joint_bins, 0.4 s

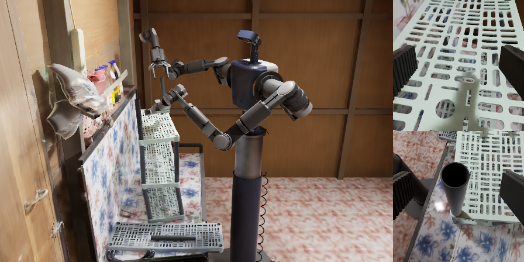R joints -23 41 85 -86 107 130 -38, 425 -383 674, 3 65 -76, 100 -7 -3, 73. L joints -137 -104 131 -84 -59 72 29, 526 -156 518, 0 -88 -47, -100 -1 2, 72. Camera 943 1676 1097, -32 -88 -34, -94 34 0

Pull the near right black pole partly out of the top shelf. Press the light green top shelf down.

113 127 132 116 129 120 128 255 126 129 142 140 123 111 130 255
